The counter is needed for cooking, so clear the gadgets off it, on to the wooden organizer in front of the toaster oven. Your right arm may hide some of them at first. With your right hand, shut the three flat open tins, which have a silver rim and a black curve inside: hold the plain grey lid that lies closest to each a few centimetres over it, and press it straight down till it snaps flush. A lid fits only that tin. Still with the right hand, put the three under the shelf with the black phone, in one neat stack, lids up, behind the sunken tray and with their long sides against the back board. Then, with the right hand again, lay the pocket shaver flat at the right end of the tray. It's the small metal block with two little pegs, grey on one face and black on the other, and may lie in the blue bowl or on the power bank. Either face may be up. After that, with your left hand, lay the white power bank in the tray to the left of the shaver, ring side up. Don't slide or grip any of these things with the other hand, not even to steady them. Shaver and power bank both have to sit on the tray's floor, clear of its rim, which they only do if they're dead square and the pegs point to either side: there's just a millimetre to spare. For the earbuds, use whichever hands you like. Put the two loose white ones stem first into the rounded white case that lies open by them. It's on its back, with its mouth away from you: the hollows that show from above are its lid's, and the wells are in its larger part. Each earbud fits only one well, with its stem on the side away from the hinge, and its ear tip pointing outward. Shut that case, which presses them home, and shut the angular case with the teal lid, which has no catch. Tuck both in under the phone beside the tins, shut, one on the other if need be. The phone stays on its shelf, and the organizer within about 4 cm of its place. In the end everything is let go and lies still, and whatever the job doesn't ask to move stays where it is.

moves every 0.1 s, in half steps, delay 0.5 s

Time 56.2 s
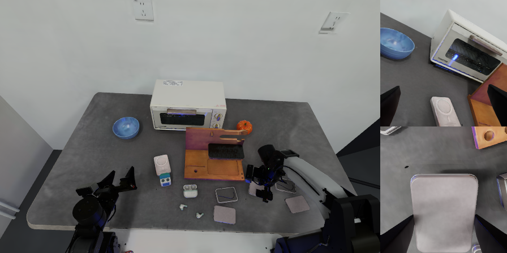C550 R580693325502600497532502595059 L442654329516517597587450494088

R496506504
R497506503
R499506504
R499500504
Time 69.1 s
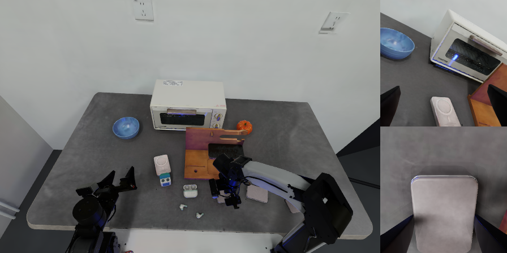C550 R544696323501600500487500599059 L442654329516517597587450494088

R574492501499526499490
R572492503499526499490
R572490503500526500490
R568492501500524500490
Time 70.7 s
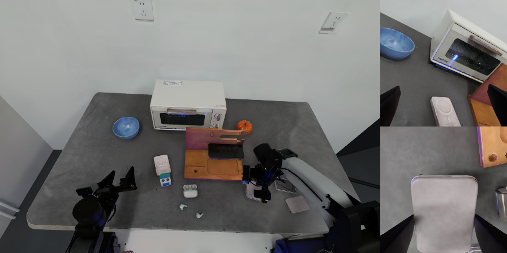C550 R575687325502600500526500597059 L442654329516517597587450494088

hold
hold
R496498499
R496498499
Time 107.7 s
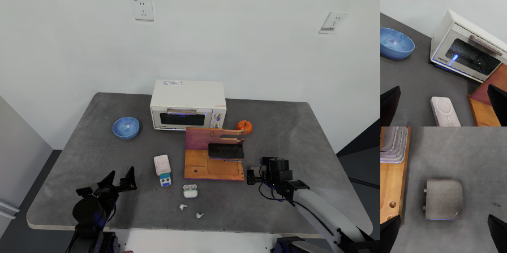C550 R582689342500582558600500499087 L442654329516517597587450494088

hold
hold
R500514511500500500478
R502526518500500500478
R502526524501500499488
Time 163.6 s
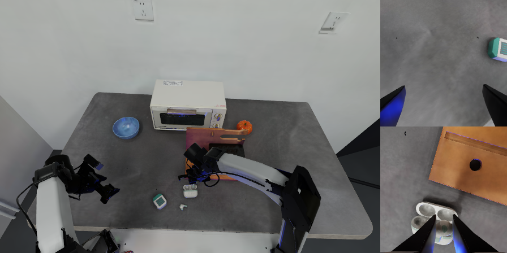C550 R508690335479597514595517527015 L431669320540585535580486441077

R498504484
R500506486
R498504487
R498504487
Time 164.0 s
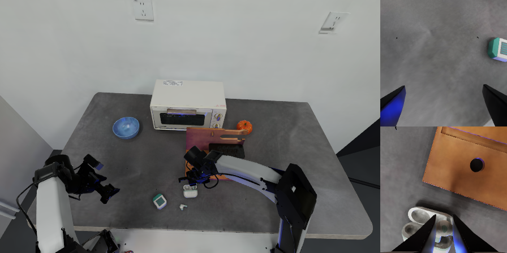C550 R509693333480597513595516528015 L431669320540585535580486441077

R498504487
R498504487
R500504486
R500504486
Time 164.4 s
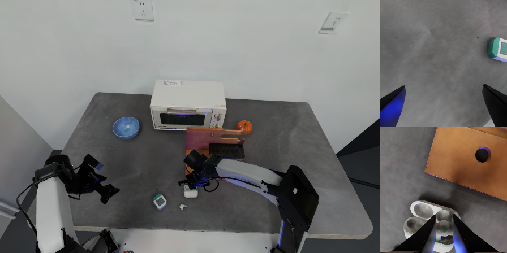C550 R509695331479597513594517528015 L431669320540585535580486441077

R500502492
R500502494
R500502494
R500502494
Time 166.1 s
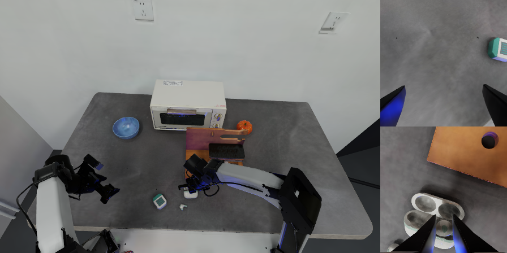C550 R509696328478597513594517529018 L431669320540585535580486441077

R499490504
R500482506
R503480506
R504478504
R501474501
R499472499501496499500
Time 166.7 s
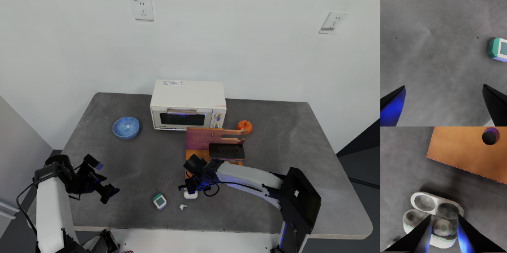C550 R508696328479597512594517529024 L431669320540585535580486441077

R494468489500482494500
R488464480500470492500
R487472473500462489500
R488484472498460487500
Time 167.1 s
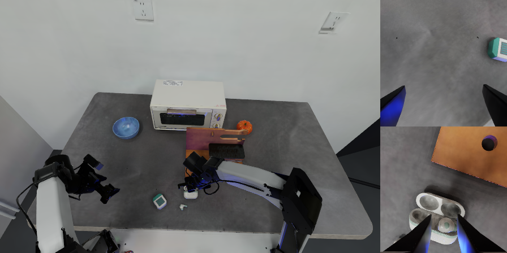C550 R508692328479597513594517529024 L431669320540585535580486441077

R488494472498460487500
R488496472498460487500
R488498472498460487500
R487500473500460489500
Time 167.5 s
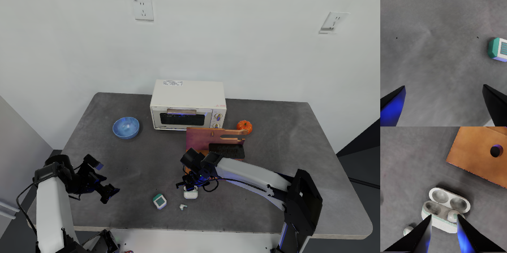C550 R505685326480597510589514543024 L431669320540585535580486441077

R487502473500460489500
R485504475500460489500
R487506476498460487500
R488508478498460487500
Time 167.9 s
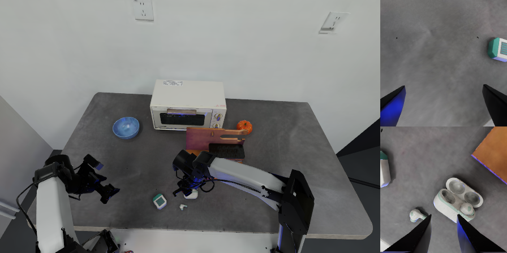C550 R502684321485599505577508564024 L431669320540585535580486441077

R490512476500460489500
R491516478500464489500
R493512485500474492500
R497512489500482494500
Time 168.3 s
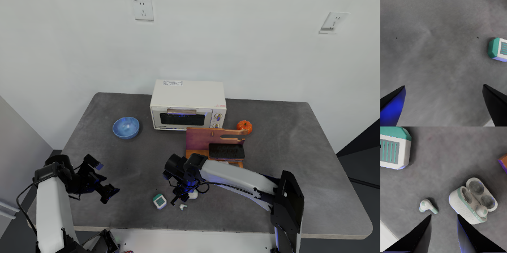C550 R498684317490599502559505581024 L431669320540585535580486441077

R498512493500486494500
R497514492500486494500
R497516492500486494500
R497514492500488497500
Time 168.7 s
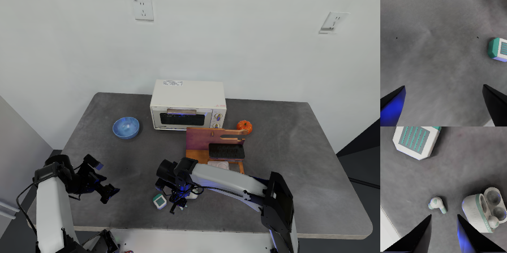C550 R496686313496600499539502592024 L431669320540585535580486441077

R497514492500488497500
R497510494500492497500
R499506499
hold
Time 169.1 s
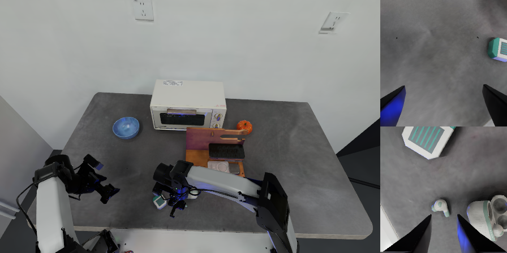C550 R495689312498600499531501595024 L431669320540585535580486441077

hold
hold
hold
R503518500499494499510
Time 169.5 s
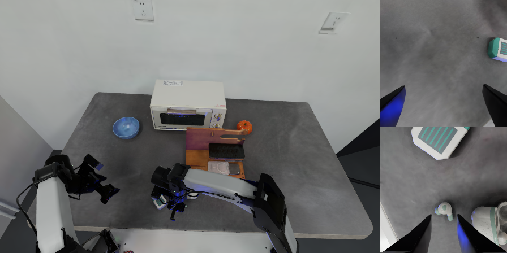C550 R494690311500600499526501597024 L431669320540585535580486441077

R503530500499488499510
R503534500500486500506
R500522500501490501500
R497516503
R497514503
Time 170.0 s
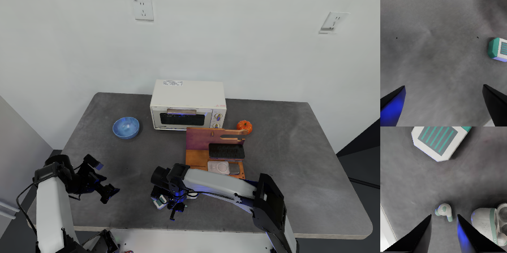C550 R494691311500600499525501597028 L431669320540585535580486441077

R499516501
R500518500
R499518501
R499518501
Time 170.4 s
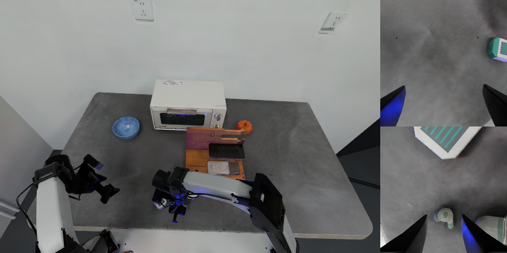C550 R495696310501600499518501598033 L431669320540585535580486441077

R499512501
R499506501
hold
hold
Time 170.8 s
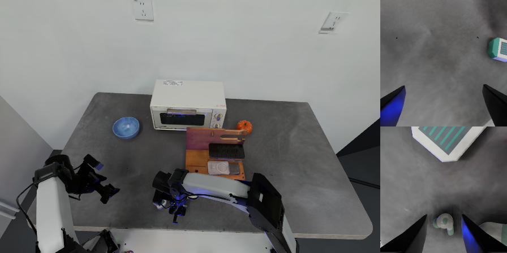C550 R495699310501600499518501598033 L431669320540585535580486441077

hold
hold
hold
R500500500500500500494
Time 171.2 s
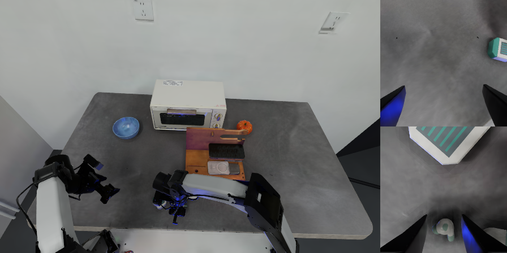C550 R495700310500600500518500598033 L431669320540585535580486441077

R500500500500500500494
R500500500500500500488
R500500500500500500488
R500500500500500500488
R500500500500500500490
R500500500500500500491
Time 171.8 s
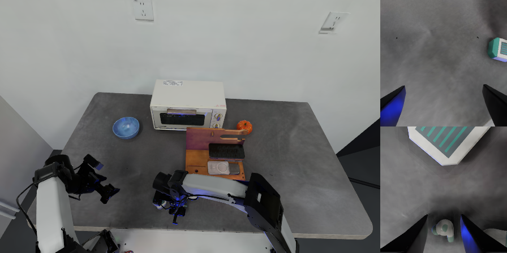C550 R495700310500600500518500598028 L431669320540585535580486441077

R500500500500500500492
R500500500500500500495
R500500500500500500504
hold
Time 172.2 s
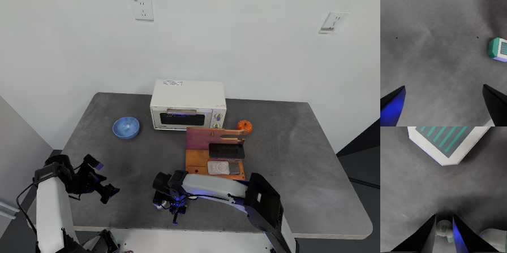C550 R495700310500600500518500598015 L431669320540585535580486441077

hold
hold
hold
R503474503500510500500
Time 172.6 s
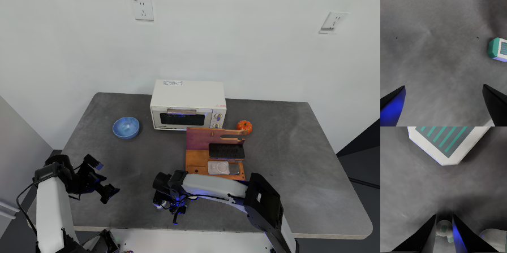C550 R495700310500600500518500598015 L431669320540585535580486441077

R504450507503520500500
R507452510506532500500
R510466510507540498500
R513482510507544498500
R512486511507544498500
R509486514508546500500
R509486514508546500500
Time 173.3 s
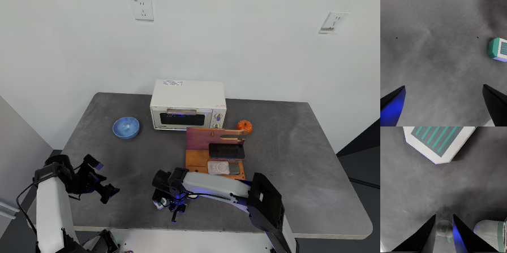C550 R495694312499600501527499596015 L431669320540585535580486441077

R510484512508546500500
R509484514510546498500
R510484515510546498500
R512486514510546498500
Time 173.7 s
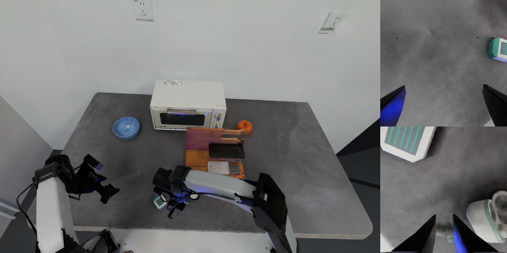C550 R496693313502600505551495586015 L431669320540585535580486441077

R513488512508546497500
R512488514510546498500
R512488514510546498500
R513490515508546497500
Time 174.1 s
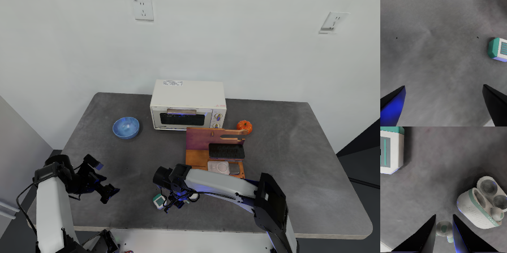C550 R498690316504599510572490569015 L431669320540585535580486441077

R513490515508546497500
R514490514508546497500
R514488514511544497500
R514488514511544497500
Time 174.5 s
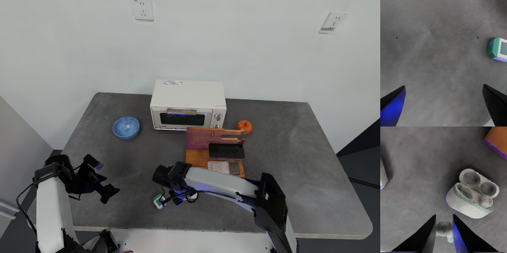C550 R499689317508599513588487546015 L431669320540585535580486441077

R514488514510546496500
R514490514508546497500
R516490512508540497500
R514490511508534497500
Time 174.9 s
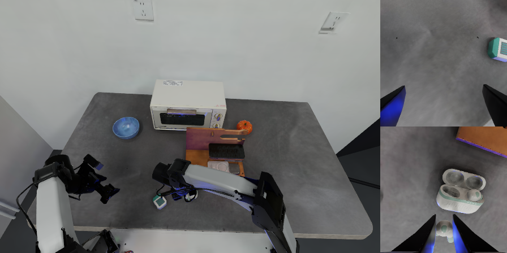C550 R500687320512598514597486521015 L431669320540585535580486441077

R512492508507526496500
R510494507506518494500
R510496504504512496500
R510496504503508497500
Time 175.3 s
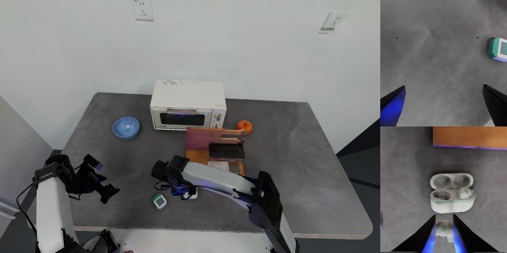C550 R502686322516598515599485494015 L431669320540585535580486441077

R509496503503504497500
R507496501
R507496501
R509496503
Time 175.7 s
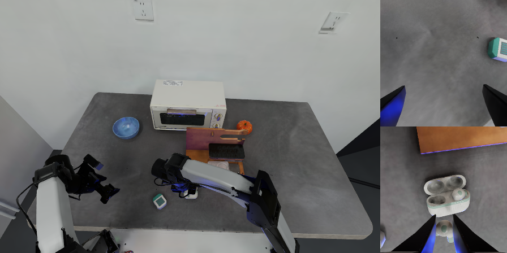C550 R502685323518597515597484482015 L431669320540585535580486441077

R506498503
hold
hold
hold
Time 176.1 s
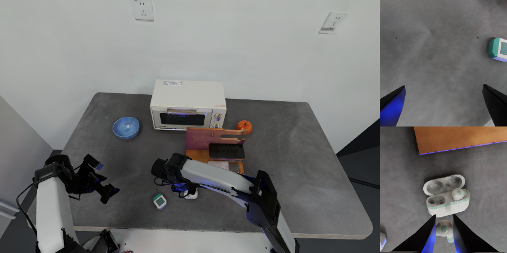C550 R503685323519597515597484481015 L431669320540585535580486441077

R499506530501502499500
R497514558
R499516557503502497500
R501530537
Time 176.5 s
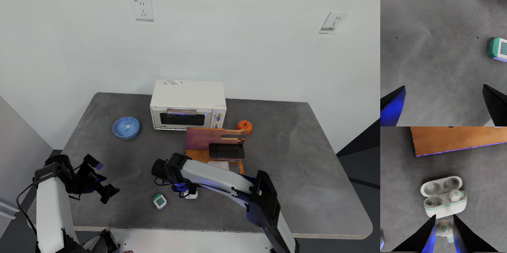C550 R503685323520597516597483480015 L431669320540585535580486441077

R496538521
R493534516
R494524497
R494518483
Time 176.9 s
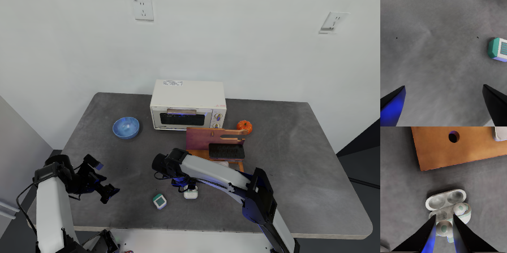C550 R504686331521596516596483477015 L431669320540585535580486441077

R492512482
R490506485
R494508486
R495506487
